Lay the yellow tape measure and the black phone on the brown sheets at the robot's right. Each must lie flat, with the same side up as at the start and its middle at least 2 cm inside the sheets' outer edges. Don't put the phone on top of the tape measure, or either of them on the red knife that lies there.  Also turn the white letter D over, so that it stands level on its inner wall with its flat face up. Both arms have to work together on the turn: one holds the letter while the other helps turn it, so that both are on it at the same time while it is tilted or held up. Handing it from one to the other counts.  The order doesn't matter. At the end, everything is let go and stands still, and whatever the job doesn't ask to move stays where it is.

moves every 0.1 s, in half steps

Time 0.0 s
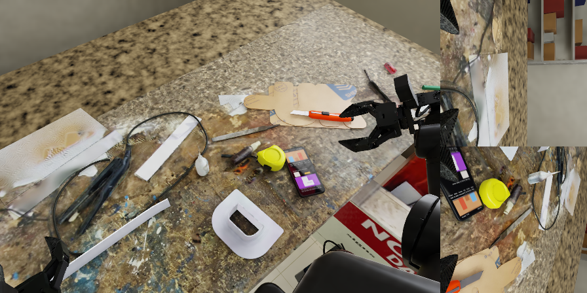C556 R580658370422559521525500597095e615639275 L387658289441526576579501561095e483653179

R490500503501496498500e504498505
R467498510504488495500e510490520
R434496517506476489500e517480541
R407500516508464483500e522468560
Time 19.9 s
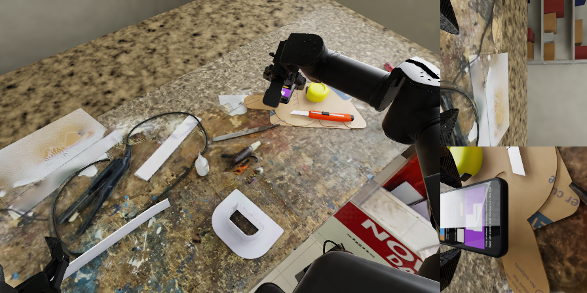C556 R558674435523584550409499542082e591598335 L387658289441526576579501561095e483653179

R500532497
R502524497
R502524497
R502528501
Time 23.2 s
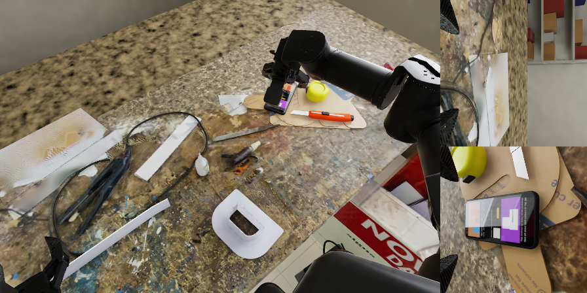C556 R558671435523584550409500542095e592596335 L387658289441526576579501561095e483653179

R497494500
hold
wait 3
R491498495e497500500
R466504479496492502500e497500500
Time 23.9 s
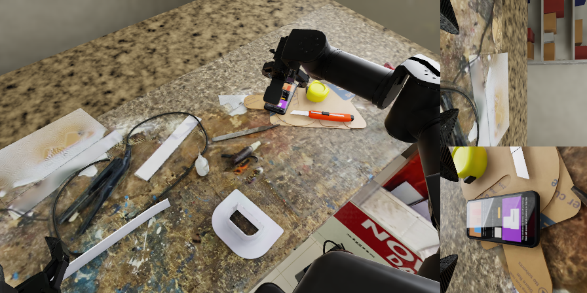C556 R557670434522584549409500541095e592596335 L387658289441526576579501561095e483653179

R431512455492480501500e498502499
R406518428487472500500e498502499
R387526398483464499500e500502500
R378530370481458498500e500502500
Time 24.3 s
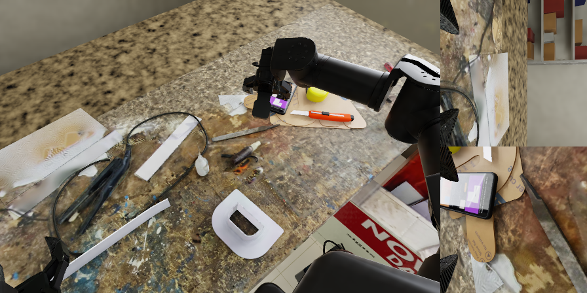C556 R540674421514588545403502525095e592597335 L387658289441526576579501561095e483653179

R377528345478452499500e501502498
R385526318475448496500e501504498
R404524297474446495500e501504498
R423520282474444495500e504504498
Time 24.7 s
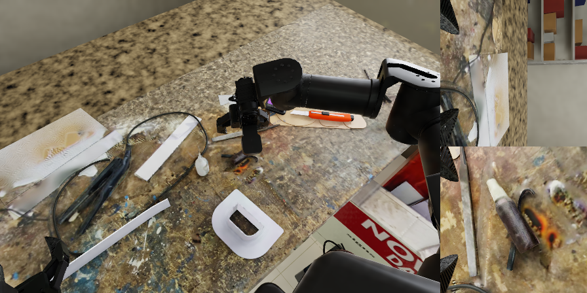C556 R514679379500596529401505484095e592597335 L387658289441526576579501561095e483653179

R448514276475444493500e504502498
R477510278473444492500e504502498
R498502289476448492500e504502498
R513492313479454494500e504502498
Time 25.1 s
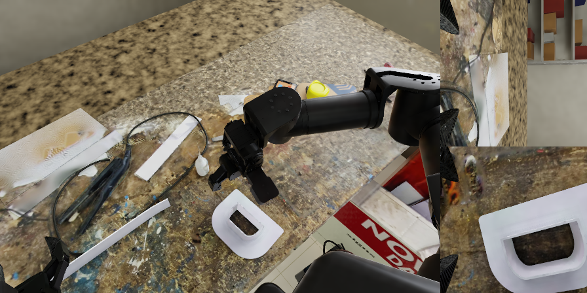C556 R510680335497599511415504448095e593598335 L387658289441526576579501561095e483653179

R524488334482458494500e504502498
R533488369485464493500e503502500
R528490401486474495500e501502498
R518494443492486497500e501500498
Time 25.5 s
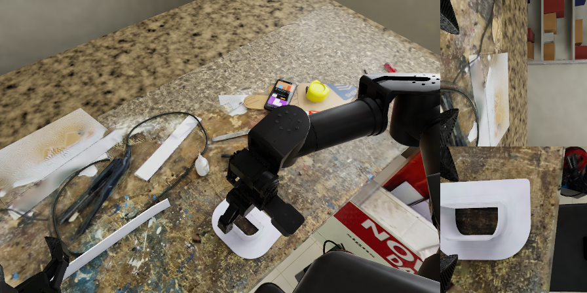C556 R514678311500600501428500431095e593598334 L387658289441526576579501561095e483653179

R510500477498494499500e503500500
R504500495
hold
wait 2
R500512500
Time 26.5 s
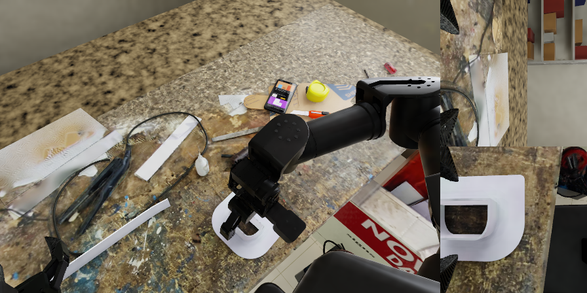C556 R515683309500600501430501429095e593600334 L387658289441526576579501561095e483653179

R501526496
R501520496
R501508496497500500460
R500504497497500500460
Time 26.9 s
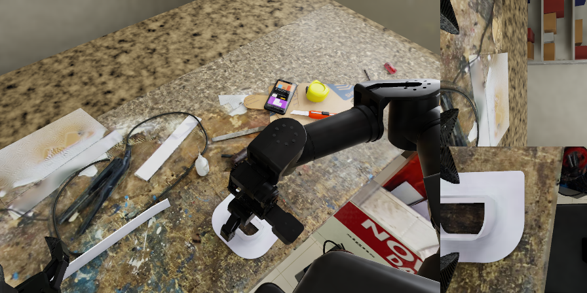C556 R515685309500600500430500429083e592601334 L387658289441526576579501561095e483653179

R501502498500500500460
R501502498500500500465
R502502497500500500480
R501502498498500499486
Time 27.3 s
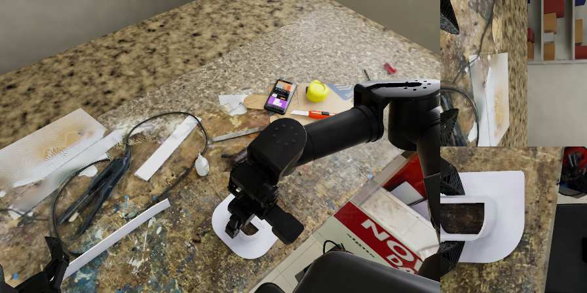C556 R515685309500600500430500429054e593601334 L387658289441526576579501561095e483653179

R501502498498500499486
R501502498500500500486
R501490498
R501480498
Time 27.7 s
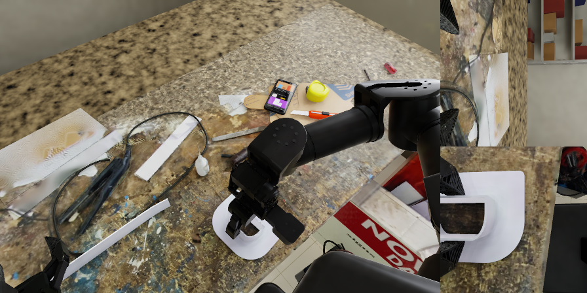C556 R516685308500600500430500429054e593601334 L387658289441526576579501561095e483653179

R499472502
R495466506
R494466505
R494466505
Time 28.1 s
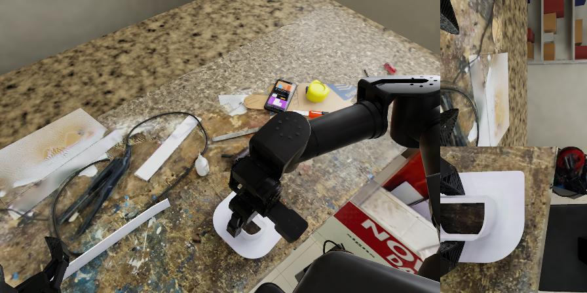C556 R516680308501600499430500429054e593599334 L387658289441526576579501561095e483653179

R495464506
R495466506
R495478506
R495490504
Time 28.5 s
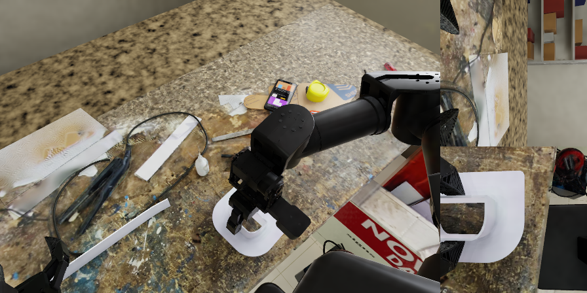C556 R516675308500600500430500429054e594597335 L387658289441526576579501561095e483653179

R498494503
R498494503
R498494503
R496496505
R498496503
hold
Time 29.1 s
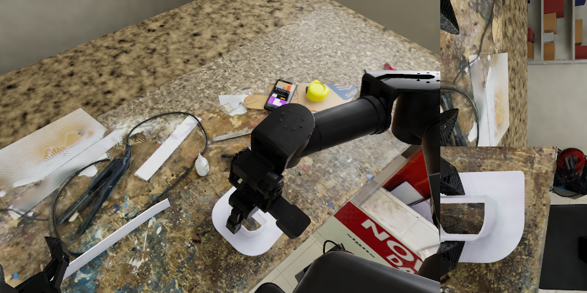C556 R516675308500600500430500429054e594597335 L387658289441526576579501561095e483653179

hold
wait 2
R494498498497502500490e497502500
R482492494492510501490e493506500
R461482488485520503490e487512500
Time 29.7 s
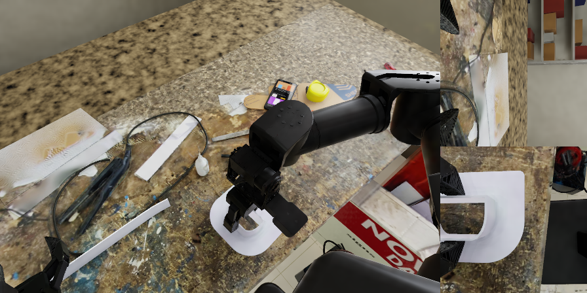C556 R514673308499600498428498431054e593597335 L387658289441526576579501561095e483653179

R443470482475530506490e483518499
R429458478468536508490e480524497
R417448477461544508490e475530496
R411434474452548506490e474534495
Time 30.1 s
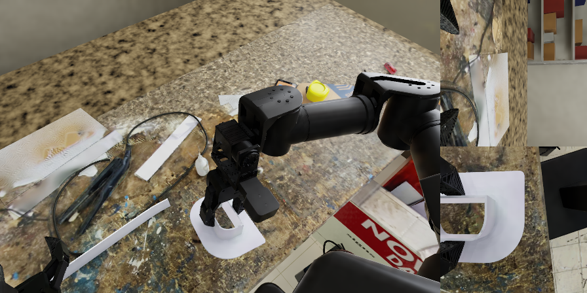C556 R499662303490596472411479460054e589602334 L387658289441526576579501561095e483653179

R407420479445550506490e473536492
R410410486438552505490e476540489
R415402495434552504490e478542486
R425396505430548502490e481542483
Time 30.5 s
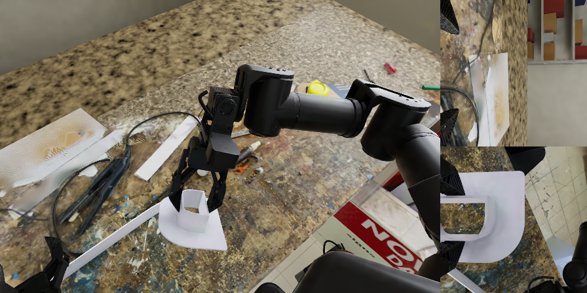C556 R483645301474578444405469501054e585608333 L387658289441526576579501561095e483653179

R439394514426544501490e482542481
R452396523426540501490e486542479
R467404533429534501490e487540477
R479412537434526500490e489536479
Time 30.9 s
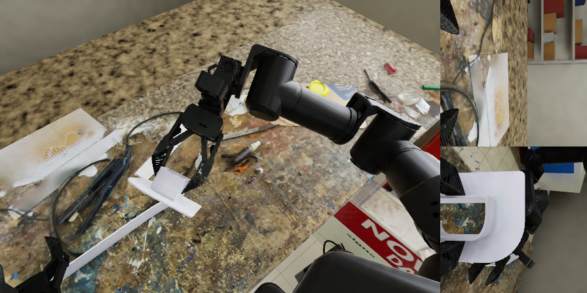C556 R473620306453537420412484544054e582617328 L387658289441526576579501561095e483653179

R488426539442520500490e490532480
R496442535450514502490e493526482
R501460528462510501490e495520486
R499480517477506500490e497514490
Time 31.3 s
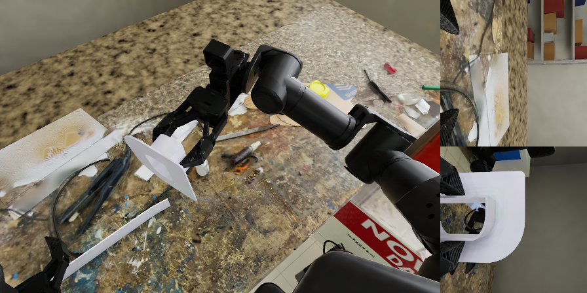C556 R472609312446512417416498555054e580621326 L387658289441526576579501561095e483653179

R498494506492502501490e498506496
hold
hold
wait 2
L517486518504508501500e495500496
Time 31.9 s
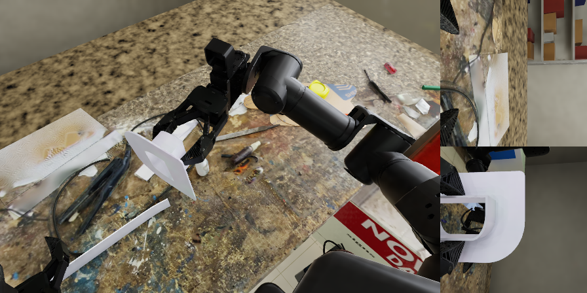C556 R472608313445509417417500555054e580621325 L387658290441526577579500561095e482653179

L565450560515530504500e483496487
L634404601528560506500e468492476
L701370609538582509500e456486466
L750358579542594507500e448482460
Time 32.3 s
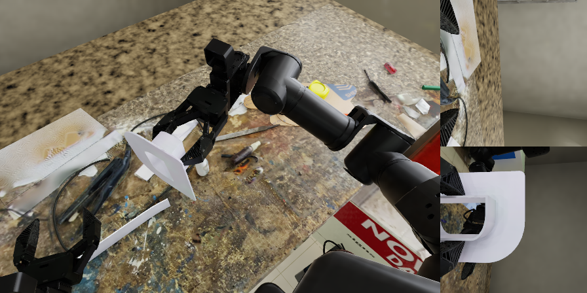C556 R472608313445509417417500555054e580622325 L420637309484503599598494517095e476651174

L773368529541598506500e445476457
L758384476538592504500e446474459
L718408440531580499500e454474462
L658434432524560498500e465478470
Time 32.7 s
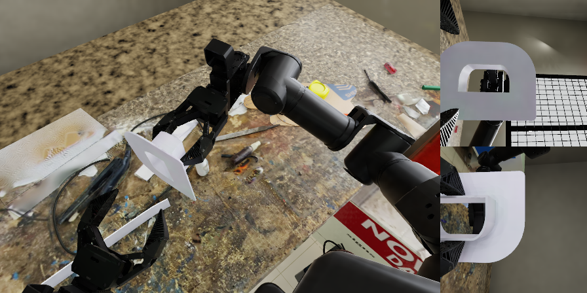C556 R472608313445509417417500555054e580622325 L469613303544477587589499454095e466646166

L592464450513536500500e476484482
L536490480504514501500e490494493
L508498496
hold
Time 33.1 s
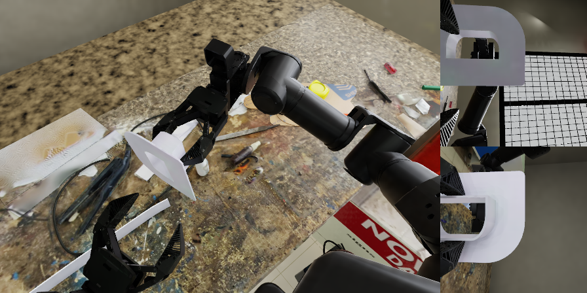C556 R472608313445509417417500555054e580622325 L477610298553474581584501445095e464645164

hold
hold
L512494517500500500481
L521488531500500500481
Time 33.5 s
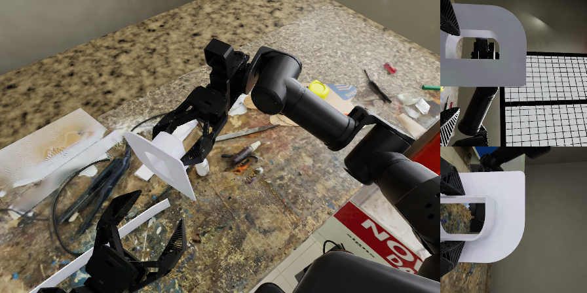C556 R472608313445509417417500555054e580622325 L478610300553474581584501445093e464645165

L524484534501502498484
L519486525500502500492
L514492521
L512492517
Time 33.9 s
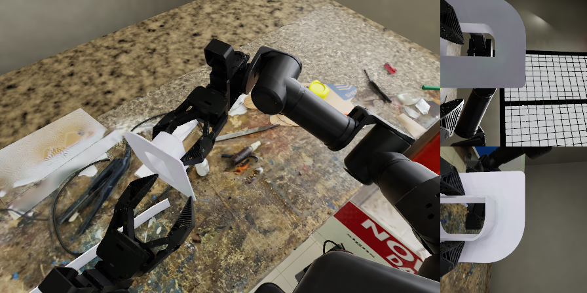C556 R472608313445509417417500555054e580622325 L482608305554475580583501444075e464646171

L511492516
L509494515
L507494513
L509496512
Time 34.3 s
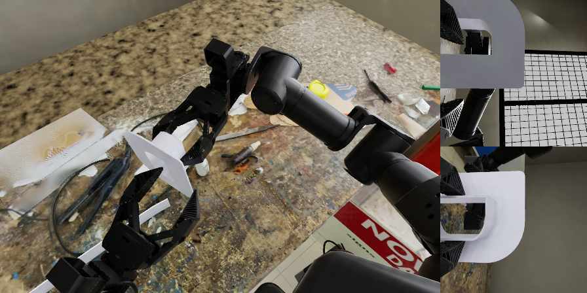C556 R472608313445509417417500555054e580622325 L484607308554474580583501444075e464647174

L507496513
L505496509
L502498504501498498460
L500500500501498498460
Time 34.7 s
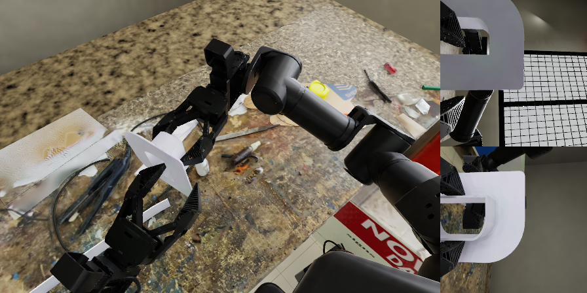C556 R472608313445509417417500555054e580622325 L484606310553474580583501445059e464647175

L503500500500500500464
L502500501500500500482
L500500500500500500486
L500500500500500500486
L500500500500500500486
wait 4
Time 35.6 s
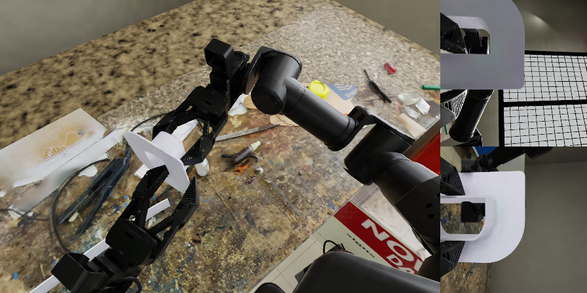C556 R472608313445509417417500555054e580622325 L485606310553474581583501445047e464647175

R500500500500500500540
R500500500500500500540
R500500500500500500535
R500500500500500500518
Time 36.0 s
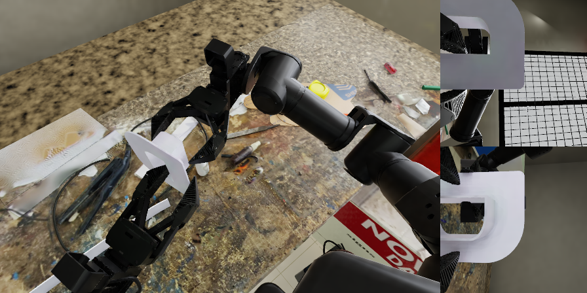C556 R472608313445509417417500555091e580622325 L485607310553474581583501445047e464647175

R500500500500500500506
hold
hold
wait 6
L487504477495504506490
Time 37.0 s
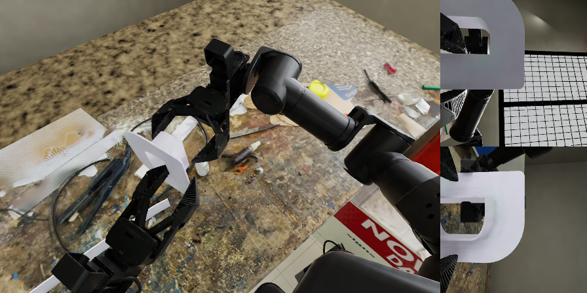C556 R472608313445509417417500555095e580622325 L485607309554475580583500444047e463646174

L475508458492506514490
L467522452488508526490
L475532450484512531490
L482534464481512531490
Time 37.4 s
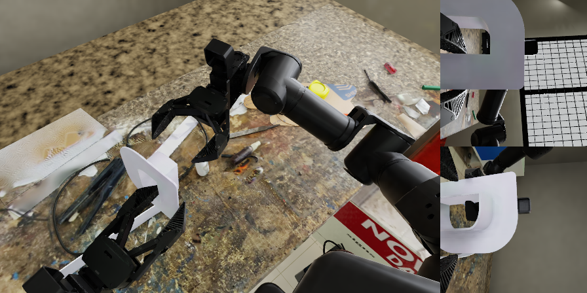C556 R472608313445509417417500555095e580622325 L480613299563493577578507437047e454640167

L493534477482512529490
L502536484484512531490
L507544485483512532490
L508544486483514532490
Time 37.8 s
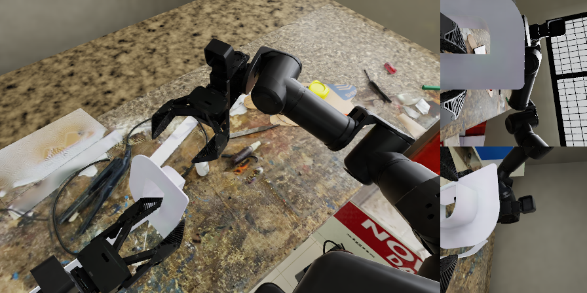C556 R472608313445509417417500555095e580622325 L481621296569516571569515429047e445633167

L508546486483514532490
L507546488484514531490
L508544486482514529490
L507546488481514531490
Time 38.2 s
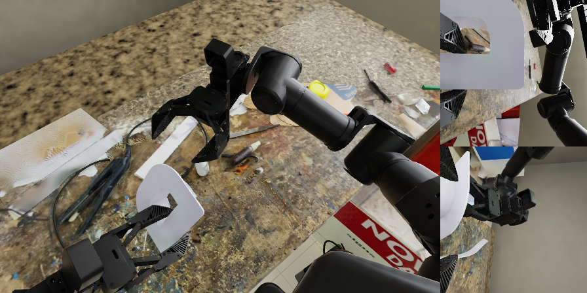C556 R472608313445509417417500555095e580622325 L482632293570540560558518421047e438627171

L507544488483514532490
L507544488484512531490
L508544486484512531490
L508546486482514529490
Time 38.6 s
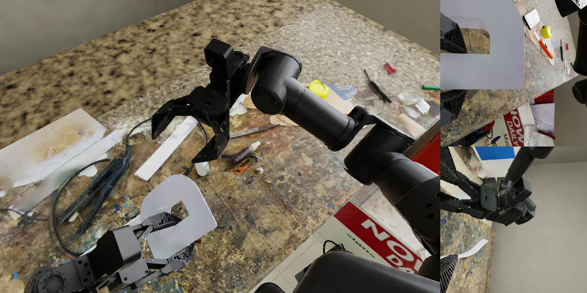C556 R472608313445509417417500555095e580622325 L484642290563561547546519413047e433621178

L510544487482516529490
L509544489482514529490
L509544489484514531490
L510544487484514531490
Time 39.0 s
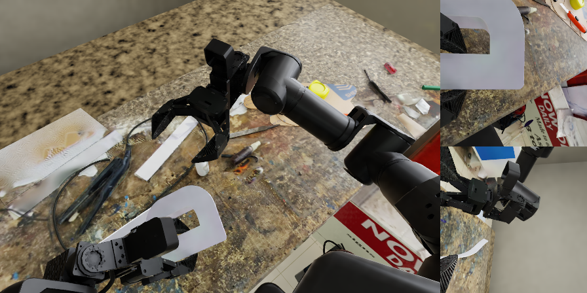C556 R472608313445509417417500555095e580622325 L485650288554577534535516408047e430617187

L510544487482514529490
L508544486481514531490
L506546489481514531490
L505546491482514529490
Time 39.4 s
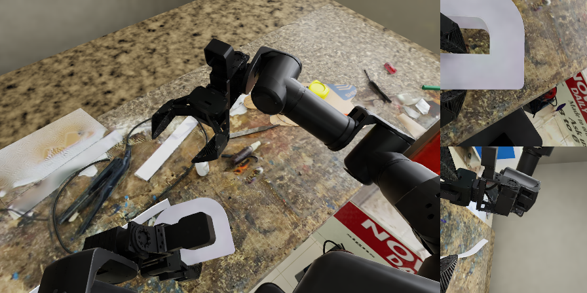C556 R472608313445509417417500555095e580622325 L487661284537592516521509403047e429610201

L502548491484514531490
L499558492485512526490
L500568493487510523490
L496548495492504514490
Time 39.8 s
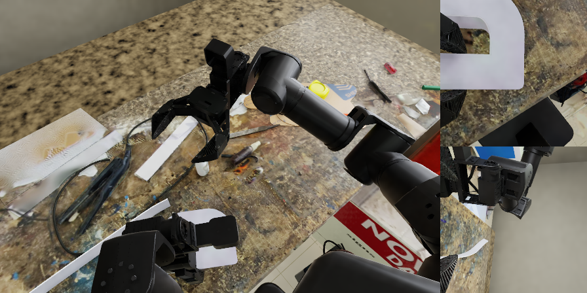C556 R472608313445509417417500555095e580622325 L488673283522597505512502401047e431607212

L498540496494504508490
L493544502495502509490
L497542500498502506490
L498530499
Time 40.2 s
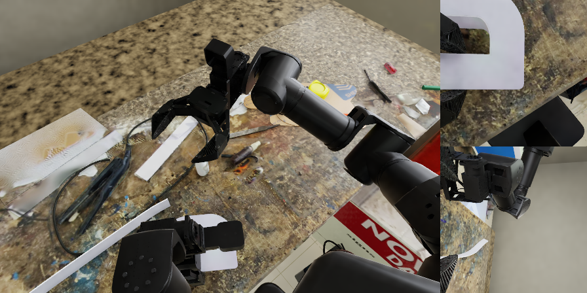C556 R472608313445509417417500555095e580622325 L488680283518598502510500400047e433608214

L496516499499498502534
L496506499499498502534
L497500500500498500528
L497500500500500500512
